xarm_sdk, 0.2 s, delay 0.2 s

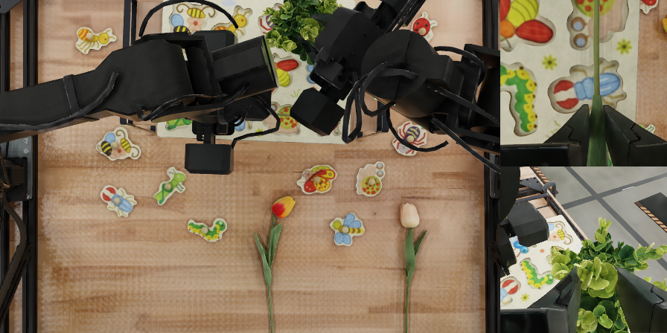R 169 -62 325, 56 60 -57, 80 -56 20, 24. L 94 51 191, -1 -21 -98, -100 4 0, 10. Camera 3 5 871, 1 1 -100, 0 -100 -1
right.set_servo_cartesian([168.8, -61.9, 324.9, 160.6, -52.8, 70.7])
right.set_gripper_position(251)
left.set_servo_cartesian([94.1, 50.8, 190.9, 179.8, -11.9, -92.2])
left.set_gripper_position(105)

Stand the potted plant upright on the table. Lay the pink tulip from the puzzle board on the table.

right.set_servo_cartesian([122.5, -66.1, 342.8, 160.7, -52.9, 76.5])
right.set_gripper_position(0)
left.set_servo_cartesian([28.2, 64.6, 210.9, 180.8, -11.7, -96.8])
left.set_gripper_position(0)
